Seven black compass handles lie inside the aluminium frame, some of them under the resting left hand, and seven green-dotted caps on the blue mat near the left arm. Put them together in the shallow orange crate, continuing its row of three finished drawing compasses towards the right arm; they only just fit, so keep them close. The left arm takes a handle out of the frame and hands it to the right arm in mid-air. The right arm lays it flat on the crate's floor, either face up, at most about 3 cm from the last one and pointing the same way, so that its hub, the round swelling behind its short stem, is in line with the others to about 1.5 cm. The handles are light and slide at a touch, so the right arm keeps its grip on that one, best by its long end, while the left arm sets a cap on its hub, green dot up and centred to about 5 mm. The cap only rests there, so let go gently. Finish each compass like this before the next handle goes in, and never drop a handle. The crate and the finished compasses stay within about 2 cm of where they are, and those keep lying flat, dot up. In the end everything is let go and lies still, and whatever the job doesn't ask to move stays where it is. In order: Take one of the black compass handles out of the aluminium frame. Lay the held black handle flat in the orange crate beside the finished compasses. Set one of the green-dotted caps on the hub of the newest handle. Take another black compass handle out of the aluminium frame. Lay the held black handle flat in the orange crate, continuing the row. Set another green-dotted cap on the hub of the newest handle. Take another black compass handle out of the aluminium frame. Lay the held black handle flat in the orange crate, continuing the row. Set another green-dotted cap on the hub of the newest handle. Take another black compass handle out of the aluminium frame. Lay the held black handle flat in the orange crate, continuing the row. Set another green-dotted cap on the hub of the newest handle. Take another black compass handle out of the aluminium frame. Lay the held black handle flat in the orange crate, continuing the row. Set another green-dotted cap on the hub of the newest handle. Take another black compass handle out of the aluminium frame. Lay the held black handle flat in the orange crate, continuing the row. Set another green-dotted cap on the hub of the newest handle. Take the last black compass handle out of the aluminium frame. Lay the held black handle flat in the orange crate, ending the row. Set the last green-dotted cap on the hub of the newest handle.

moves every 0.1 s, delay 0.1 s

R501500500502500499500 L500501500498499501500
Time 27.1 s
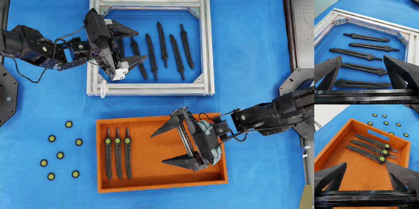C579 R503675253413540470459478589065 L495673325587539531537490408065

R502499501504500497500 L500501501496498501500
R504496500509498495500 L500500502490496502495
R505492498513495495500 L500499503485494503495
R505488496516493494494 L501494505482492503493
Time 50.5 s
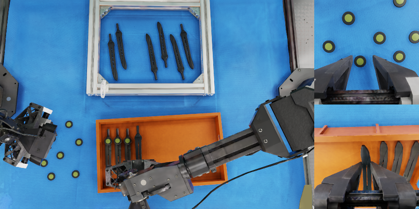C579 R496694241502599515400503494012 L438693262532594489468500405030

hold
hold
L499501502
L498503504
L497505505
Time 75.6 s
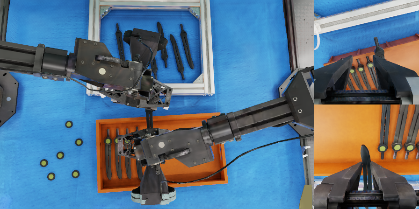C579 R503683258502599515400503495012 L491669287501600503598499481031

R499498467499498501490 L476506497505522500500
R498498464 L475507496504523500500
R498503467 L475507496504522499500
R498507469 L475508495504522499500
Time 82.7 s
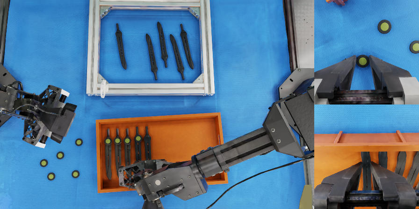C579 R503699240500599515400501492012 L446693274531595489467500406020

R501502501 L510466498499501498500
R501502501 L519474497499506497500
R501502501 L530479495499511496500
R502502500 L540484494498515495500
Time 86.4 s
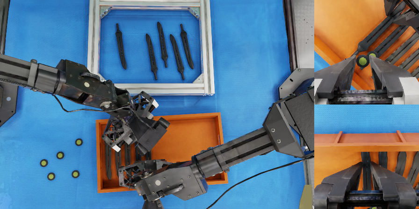C579 R503699240500599515400501492012 L499687267531592475438500422020

R501502501
R501502500
R502502500
R501502500 L505503495
R501502500 L510505490
R501502501 L510512490
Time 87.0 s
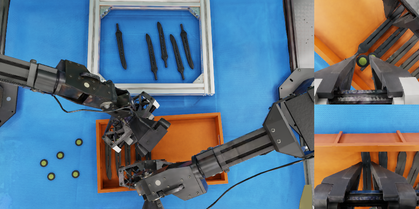C579 R503699240500599515400501492012 L500686266532591475438500422020

L508519490
R501501501 L504520495
R500501501 L501519499
L500515501
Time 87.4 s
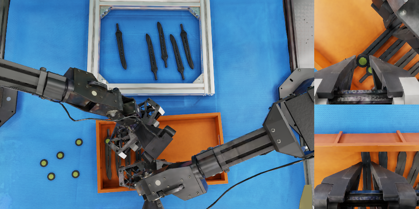C579 R503699240500599515400501492012 L503689263532591475438500422020

L499513501
L498511502
L498510502
L498508502
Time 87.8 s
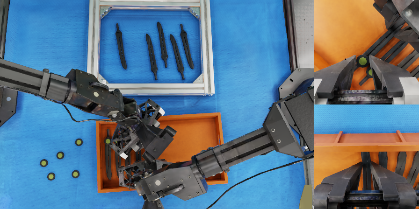C579 R503699240500599515400501492012 L504690263533591475438500421020

L497509501
L498509502
L498509502
L498507502
L499504502
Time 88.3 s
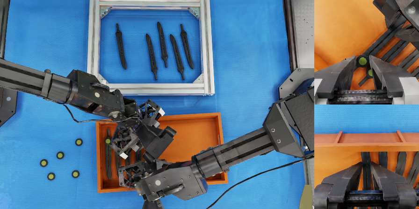C579 R503699240500599515400501492012 L503692263532591475438500422020

L499502501500500500514
L498502501500500500509
L499500501
hold
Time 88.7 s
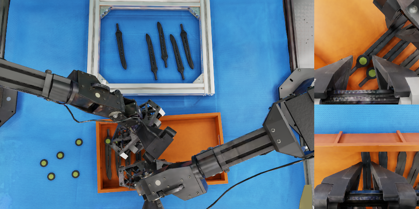C579 R503699240500599515400501492012 L503692263532591475438500422029

L498492500
L498484500
R500501500499500499514 L500469500
R500501501499500499510 L502455501500499499500
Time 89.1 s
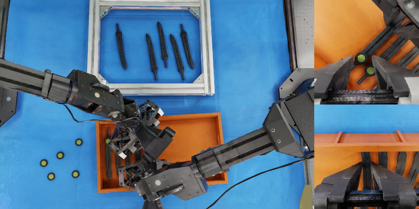C579 R503699240501599515400502492016 L502690263529592475437499422029

R499499500499500500506 L505452501
R496498501 L503457507501493498500
R495496501 L502460513501488499500
R494493500 L500470520502484500500
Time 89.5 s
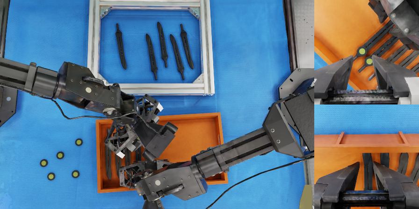C579 R503699240502599515400503493022 L501679264529593477442498419029

R493491501 L499480525503480501500
R494488500 L499488529503478502500
R494486501 L497491530503478503500
R494481501 L495493530503478503500
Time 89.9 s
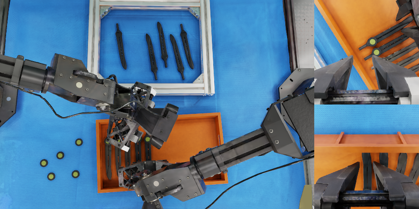C579 R503698240503599515400504492022 L499675273529595488467498406029

R494474501 L494493530503478504500
R497464507 L494493529502479504500
R499454513499500503500 L493493530502478504500
R505448518499500504500 L495492527502481503500
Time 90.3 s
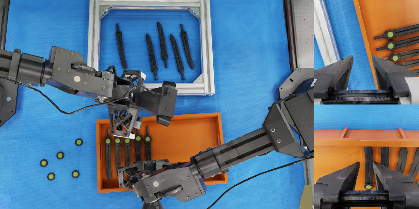C579 R504694241504599516400505492022 L496675282525597497491499400029

R512452522499501503500 L497492523501484502500
R516455522 L499491520501486501500
R522460520500501502517 L499492522500484501500
R529465517500501502517 L499490524500482501500
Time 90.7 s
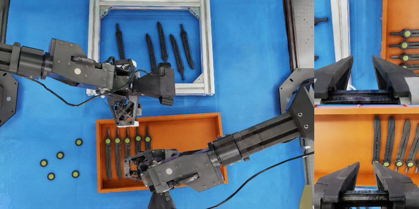C579 R508681247503599515400504493025 L493676289519598502511500401029

R523474512500500502509 L500491520501486501500
R526482508 L500491522500484501500
R532488504500501502500 L499492524500481502500
R533490501 L497494529499478503500
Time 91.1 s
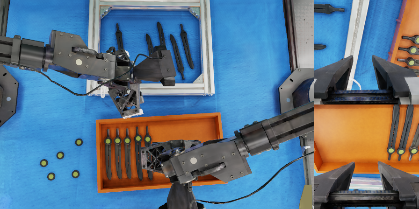C579 R520675252503599516400504494038 L491675296514599505534500406029

R531491498 L496495530499478504500
R520493498 L496496530499478504500
R512493499 L496497530498477504500
R505495500 L495498529497477504500
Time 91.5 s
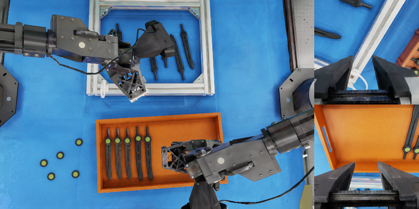C579 R528674251503599516400504494038 L488674305508600505555500417029

R501495499 L495498529497477504500
R500494500 L496498529497477504500
R500495500 L496498529497477503500
R500494500 L495498529496477503500
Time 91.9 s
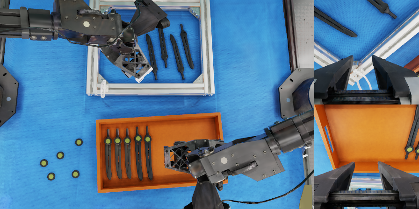C579 R529674251503599516400504494038 L485674314501600502576500435029

R499495499 L495498529496477503500
R499495499 L495498529496477503500
R500498499 L495497529496477502500
R499498500 L495498528496477502500
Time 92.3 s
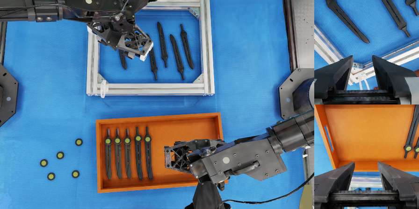C579 R529673251502599516400503494038 L481674323497600496593501462029

L495497529495477501500
L495504529495477501500
L494510529495477501500
L495516526496479500500
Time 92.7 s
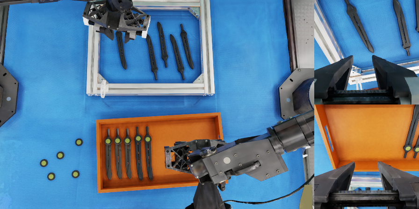C579 R529673251502599516400503494038 L478676332498599488599501489029

L497518522497482500500
L497518518497485500500
L497514512498490500500
L497513508498492500500
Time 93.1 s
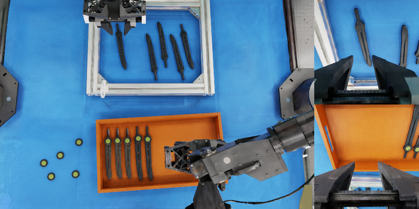C579 R529673251502599516400503494038 L477681337501599484600500506029

L497513505499493501500
L497512504499494501500
L497511504499495501500
L497510504499495501500
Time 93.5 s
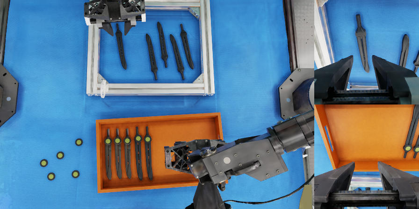C579 R529673251502599516400503494038 L477685338502599483599500513029

L497510503499495501500
L497507503499496500500
L497507503499497501500
L497506503
